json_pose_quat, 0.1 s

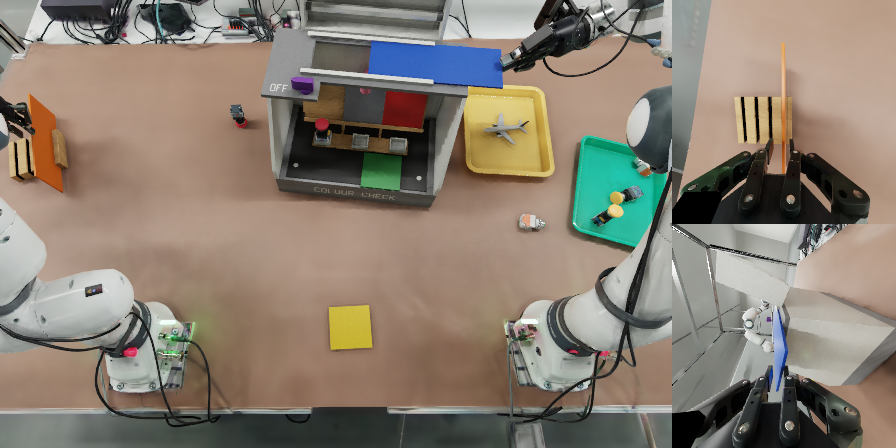R 543 -360 371, -36 91 -19, 17 -13 -98, 18. L 530 914 143, 1 1 -100, 33 -94 0, 26. Camera -88 16 1042, 35 1 -94, 0 -100 -1
{"right": {"position": [0.543, -0.360, 0.371], "rotation": [0.632, -0.748, -0.185, 0.083], "gripper": 0.018}, "left": {"position": [0.530, 0.914, 0.143], "rotation": [0.003, -0.986, -0.169, -0.003], "gripper": 0.026}}

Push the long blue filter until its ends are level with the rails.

{"right": {"position": [0.547, -0.362, 0.376], "rotation": [0.551, -0.786, -0.269, 0.080], "gripper": 0.016}}
